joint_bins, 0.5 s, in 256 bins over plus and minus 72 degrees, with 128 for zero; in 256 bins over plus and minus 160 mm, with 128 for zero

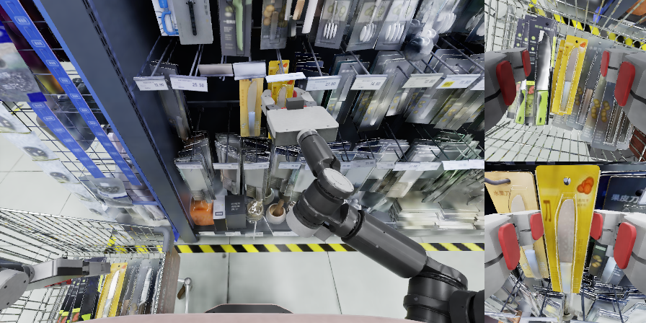R joints -73 113 -148 78 -62 -64 -117, 698 -107 1038, 97 9 -24, 9 -100 -2, 62. L joints -63 -77 93 -125 -5 83 -26, 281 546 622, 24 6 -97, 25 -97 0, 106. Torso joints 46. Base. Camera 80 1 1461, 64 2 -77, 1 -100 -2

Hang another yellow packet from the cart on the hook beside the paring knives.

131 126 127 127 130 127 131 147 128 128 128 128 128 128 128 255 128 128 128 128
